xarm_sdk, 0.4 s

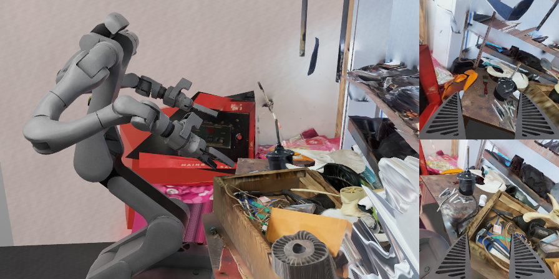R 429 -254 213, 69 36 -63, 67 -65 37, 87. L 357 246 241, 93 -3 -36, 10 -94 32, 119. Camera 548 -1765 858, -10 93 -34, 99 11 0
right.set_servo_cartesian([429.5, -253.9, 212.5, 149.7, -43.6, 67.9])
right.set_gripper_position(614)
left.set_servo_cartesian([357.4, 245.5, 241.2, 137.6, -61.2, 44.5])
left.set_gripper_position(841)

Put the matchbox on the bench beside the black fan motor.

right.set_servo_cartesian([453.1, -247.6, 208.2, 150.0, -30.4, 79.0])
right.set_gripper_position(547)
left.set_gripper_position(840)
